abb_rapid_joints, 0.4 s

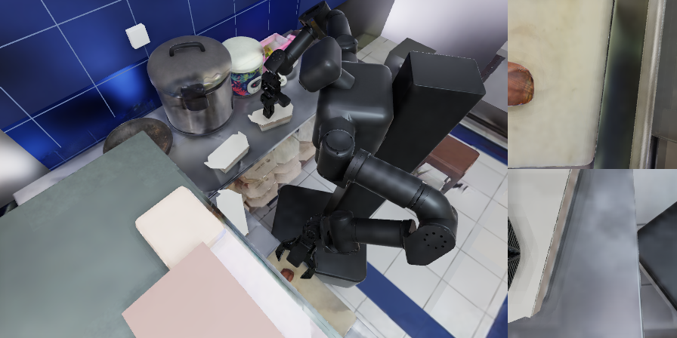R joints 98 -100 -61 -119 28 -4 55, 285 -333 80, 0 0 -100, 59 80 0, 0. L joints 90 25 26 -145 87 -5 51, 47 464 111, 21 44 -87, 90 -43 1, 95. Camera 121 708 1194, 12 -52 -84, -97 -23 0
T_ROB_R: MoveAbsJ [97.6,-100.5,-60.6,-119.4,28.3,-4.2,54.6], vmax, fine, tool0;
T_ROB_R: g_MoveTo 0.0;
T_ROB_L: MoveAbsJ [90.2,24.8,25.8,-145.3,86.5,-5.1,51.2], vmax, fine, tool0;
T_ROB_L: g_MoveTo 94.6;

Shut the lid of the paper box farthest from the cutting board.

T_ROB_R: MoveAbsJ [95.9,-98.8,-61.6,-119.7,27.1,-6.8,56.6], vmax, fine, tool0;
T_ROB_R: g_MoveTo 15.0;
